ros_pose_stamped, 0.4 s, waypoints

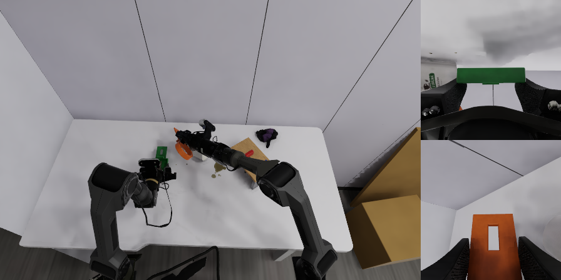R 478 122 138, 62 68 -39, 9 -56 -82, 43. L 383 223 57, 85 -2 -53, 2 100 -1, 70. Camera -116 30 977, 56 -2 -83, -2 -100 1
right_pose: {position: {x: 0.4777, y: 0.1219, z: 0.1375}, orientation: {x: -0.825, y: 0.117, z: -0.314, w: 0.455}}
right_gripper: {position: 0.0433}
left_pose: {position: {x: 0.3832, y: 0.2227, z: 0.0565}, orientation: {x: 0.009, y: 0.876, z: -0.008, w: 0.483}}
left_gripper: {position: 0.0695}

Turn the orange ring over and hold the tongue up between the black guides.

right_pose: {position: {x: 0.4893, y: 0.0537, z: 0.1896}, orientation: {x: -0.744, y: 0.254, z: -0.305, w: 0.537}}
right_gripper: {position: 0.0326}
left_pose: {position: {x: 0.3833, y: 0.2205, z: 0.0574}, orientation: {x: 0.010, y: 0.873, z: -0.009, w: 0.487}}
left_gripper: {position: 0.0289}
